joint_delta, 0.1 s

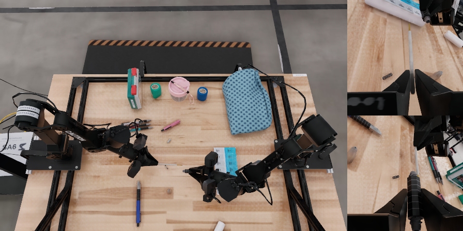R joints 31 107 39 35 47 -21, -87 -53 90, 35 86 -38, 74 -1 67, 13. L joints 0 96 20 50 17 -23, -49 89 77, -29 -85 -44, -89 6 46, 3. Camera -305 5 1044, 43 1 -90, 0 -100 -1

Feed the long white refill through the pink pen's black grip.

R500500500500500500487 L464467476513484396497
